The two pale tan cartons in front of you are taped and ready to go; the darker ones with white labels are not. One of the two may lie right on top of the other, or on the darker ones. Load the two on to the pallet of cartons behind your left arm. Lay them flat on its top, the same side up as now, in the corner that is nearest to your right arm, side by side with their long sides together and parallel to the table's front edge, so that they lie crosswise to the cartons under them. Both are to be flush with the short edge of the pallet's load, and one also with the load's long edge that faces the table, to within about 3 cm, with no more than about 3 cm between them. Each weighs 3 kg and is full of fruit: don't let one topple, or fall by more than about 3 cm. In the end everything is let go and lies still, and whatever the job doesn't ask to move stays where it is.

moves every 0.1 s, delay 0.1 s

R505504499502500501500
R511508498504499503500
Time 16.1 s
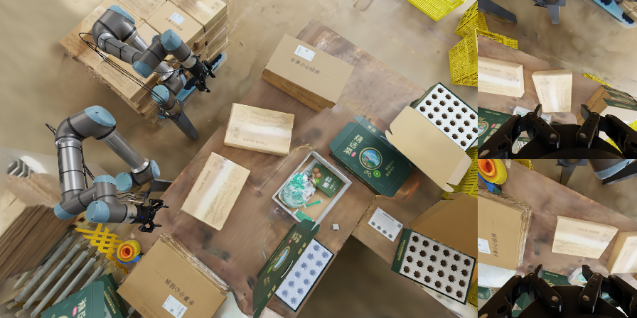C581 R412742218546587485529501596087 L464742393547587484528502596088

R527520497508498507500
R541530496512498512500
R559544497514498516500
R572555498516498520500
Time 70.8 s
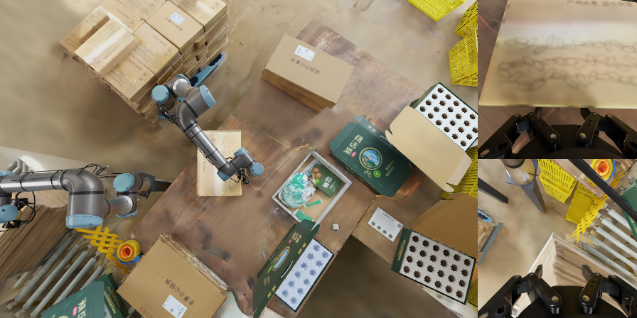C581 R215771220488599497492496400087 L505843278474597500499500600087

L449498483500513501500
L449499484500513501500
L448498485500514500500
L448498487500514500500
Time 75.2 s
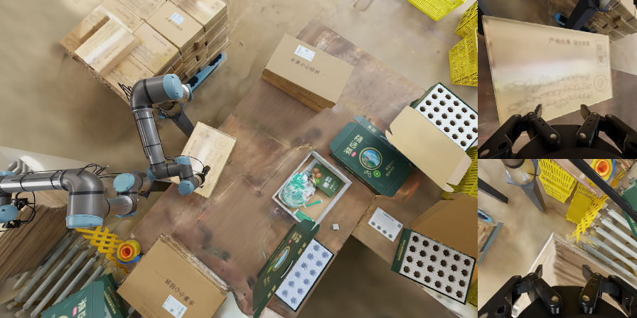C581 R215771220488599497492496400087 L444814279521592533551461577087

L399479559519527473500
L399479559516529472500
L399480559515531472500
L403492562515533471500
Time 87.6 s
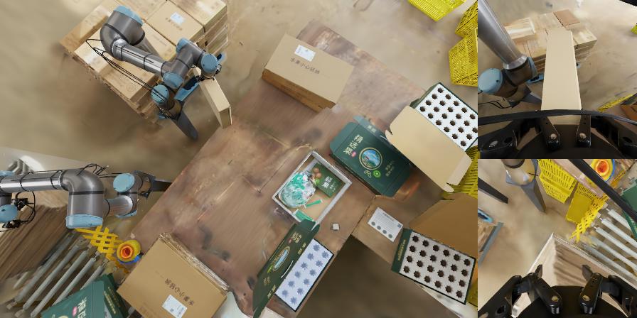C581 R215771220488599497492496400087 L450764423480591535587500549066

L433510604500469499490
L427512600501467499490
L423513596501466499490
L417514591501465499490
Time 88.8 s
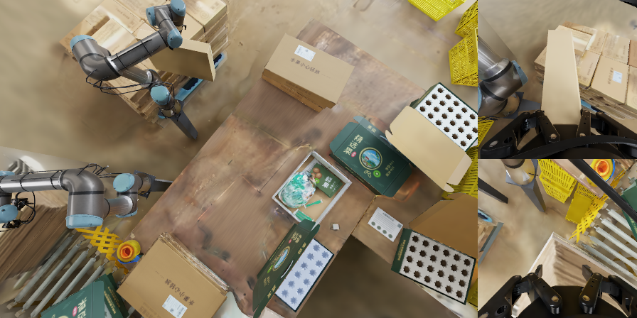C581 R215771220488599497492496400087 L390775487460591507518500598066

L387521552501464500490
L385522548501465500490
L384522545501466500490
L383522542501467500490
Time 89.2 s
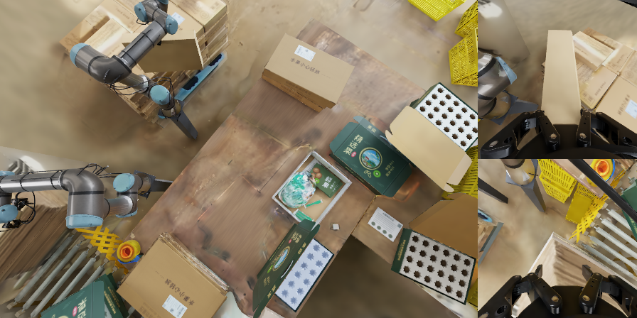C581 R215771220488599497492496400087 L363781499459591495489501599066

L382523539501468500490
L381524536501469500490
L381525534501470500490
L380526532501471500490
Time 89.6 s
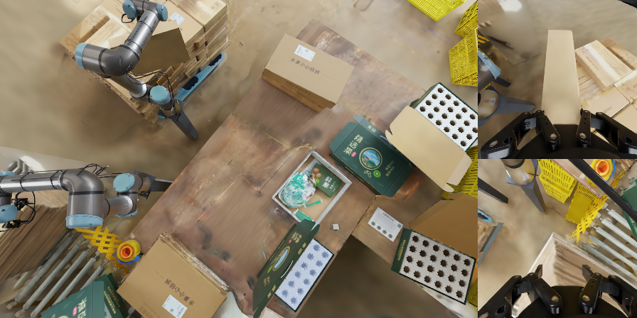C581 R215771220488599497492496400087 L332788509463591483460501592066

L380527531502472501490
L379528530502473501490
L379529529502474501490
L382529527501476501490
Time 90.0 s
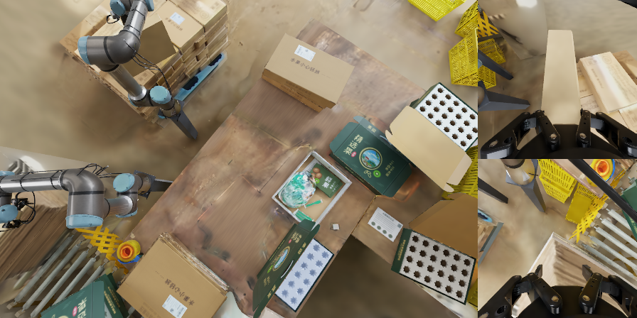C581 R215771220488599497492496400087 L307794515467591476442501582066

L385529525501477501490
L393527522501479501490
L400525520501481501490
L412522517501483501490
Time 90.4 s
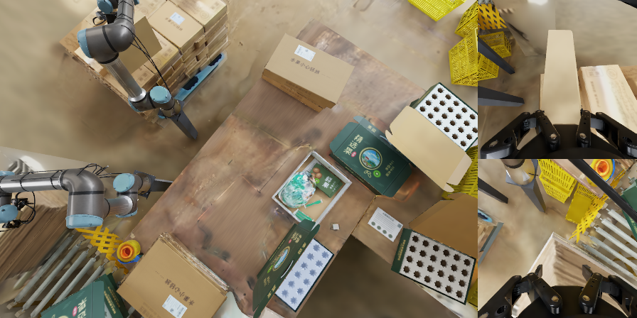C581 R215771220488599497492496400087 L277802521473591469426501568066

L421519515501485501490
L434516512501488501490
L445513509501490501490
L458509507501492501490
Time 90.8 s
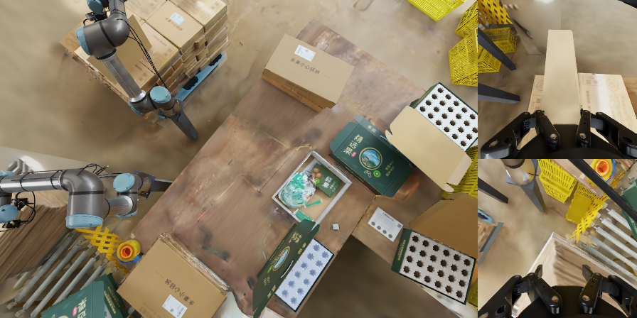C581 R215771220488599497492496400087 L261807523476591467420501560066

L469506506501494501490
L479502505501496501490
L487500504
L492498504
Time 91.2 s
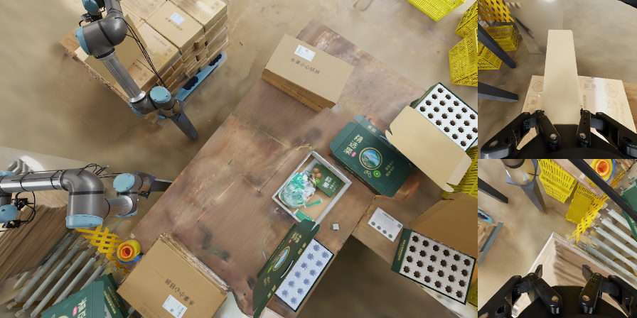C581 R215771220488599497492496400087 L253809524478591466417501555066

L496497504
L497497504
L498497504
L498497504
L498497503
L498497503
L498497503
L498497504
L498497504
L499497504
L499497504
L500497503
L501498502502500503490
L504500500503500504490
L507503498504500504490
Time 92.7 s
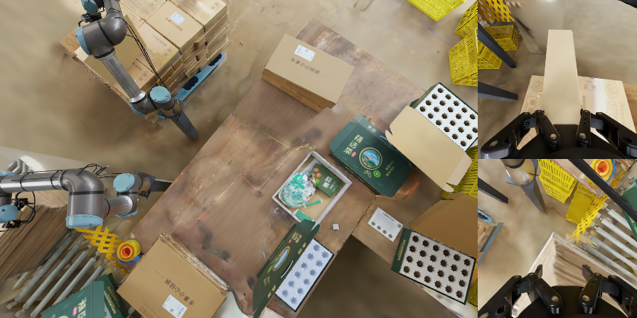C581 R215771220488599497492496400087 L252810524478591465416501555066

L511506495505500506490
L515510493506499507490
L519512490507499509490
L522513489507499511490
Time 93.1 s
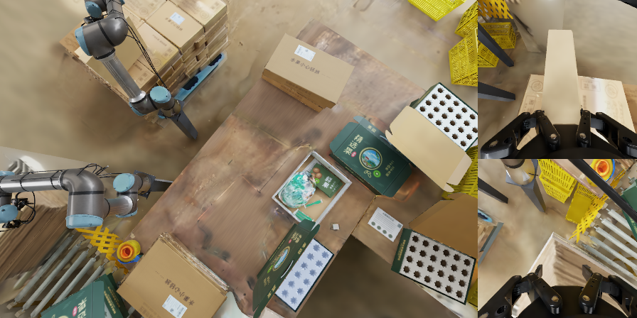C581 R215771220488599497492496400087 L255813521474591468417495555066

L530511483510500515490
L537509478512500518490
L545508473514500521490
L551507469516500523490
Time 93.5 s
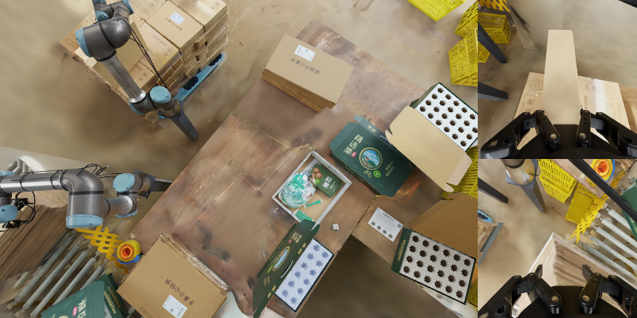C581 R215771220488599497492496400087 L262816517465590474418484554066

L554510467517499525490
L556513466518500525490
L555518466518500526490
L555522467518500525490
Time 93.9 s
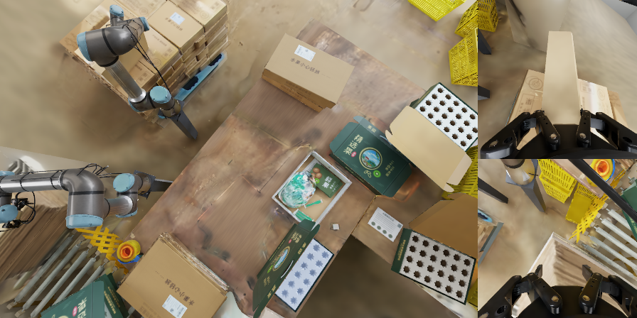C581 R215771220488599497492496400087 L274819509448584484423462551066

L553527468518500525490
L552530469518500525490
L551535470519500525490
L549539471519500525490
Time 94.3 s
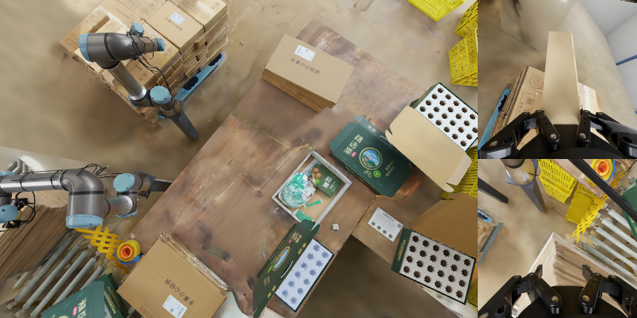C581 R215771220488599497492496400087 L287826501431573495433440544066

L545543473519500525490
L542546475518501525490
L536549479518501525490
L531551481518501526490
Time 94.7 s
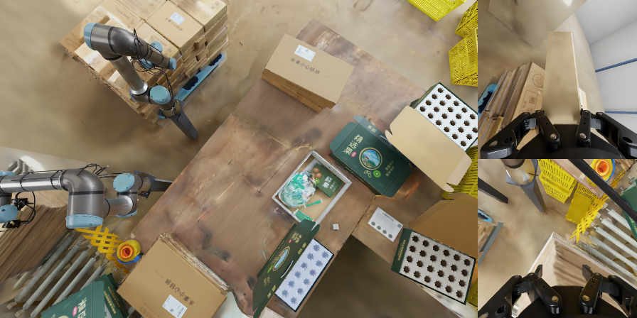C581 R215771220488599497492496400087 L300838493416555505450420533067

L525554485518501526490
L521556488518501526490
L516559492518501525490
L514561494518502525490
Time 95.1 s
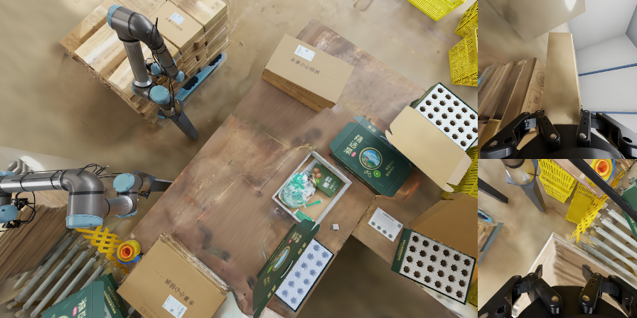C581 R215771220488599497492496400087 L305850489408537510465409522067

L511561497517502524490
L509561497516502523490
L507555498514502520490
L506549498512501518490
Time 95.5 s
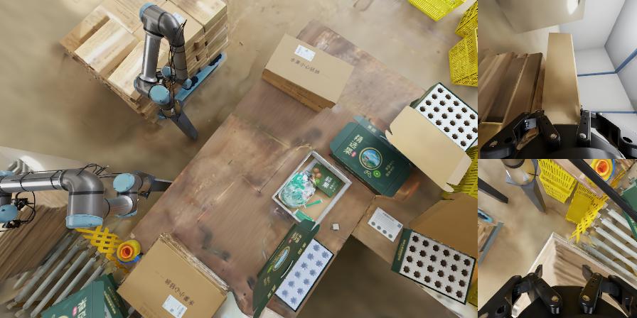C581 R215771220488599497492496400087 L308864487402516514485402510067

L505538499509501514490
L504529500507501510490
L503518500505501507521
L502511500503501504521
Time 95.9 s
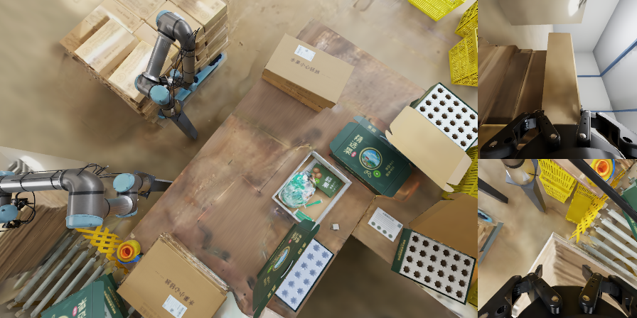C581 R215771220488599497492496400087 L309874487401503515497400502067

L502506501502501502520
L501503501501501501520
L501502501501500501520
L501502501501500500508
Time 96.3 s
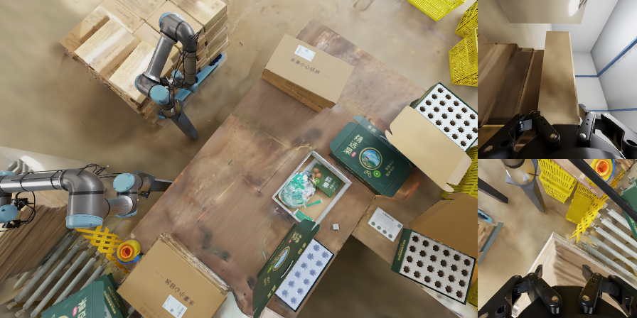C581 R215771220488599497492496400087 L309876487401500516500400500083

L501502501
hold
hold
hold
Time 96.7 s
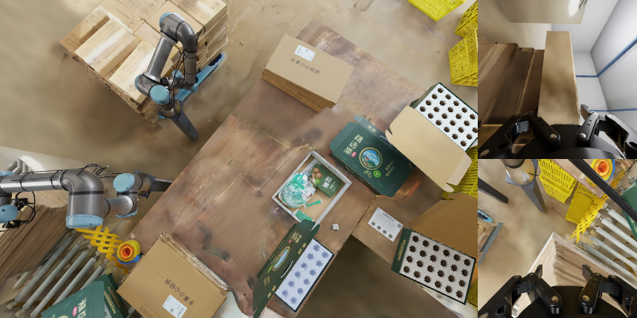C581 R215771220488599497492496400087 L309876487401500516500400499087

hold
hold
hold
L501500500
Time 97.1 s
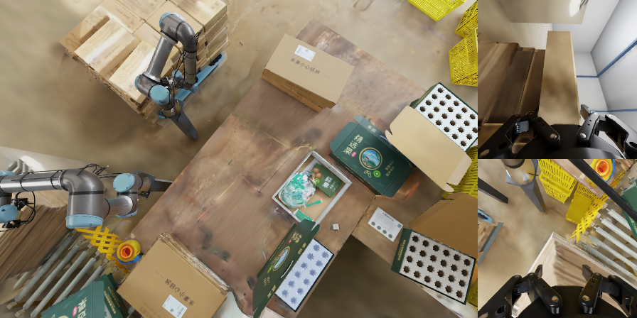C581 R215771220488599497492496400087 L309876487401500515500400499087

L502502500
L512503498
L521504497
L534504494
L545503493
L551502490501498498500
